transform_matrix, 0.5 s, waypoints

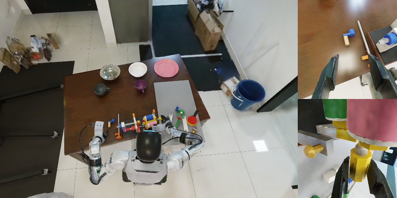R 349 -81 90, 77 39 -51, 49 15 86, 27. L 207 297 150, 79 -6 -62, -7 -100 1, 49. Camera -181 -16 1235, 51 3 -86, 7 -100 0
right matrix: -0.410 0.495 0.766 0.349 0.909 0.155 0.387 -0.081 0.073 0.855 -0.513 0.090; gripper: 0.027
left matrix: 0.615 -0.066 0.785 0.207 -0.036 -0.998 -0.056 0.297 0.787 0.007 -0.616 0.150; gripper: 0.049

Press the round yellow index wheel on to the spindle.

right matrix: -0.415 0.470 0.779 0.353 0.907 0.141 0.398 -0.078 0.078 0.871 -0.485 0.100; gripper: 0.016
left matrix: 0.619 -0.057 0.783 0.208 -0.035 -0.998 -0.045 0.297 0.785 0.001 -0.620 0.150; gripper: 0.050
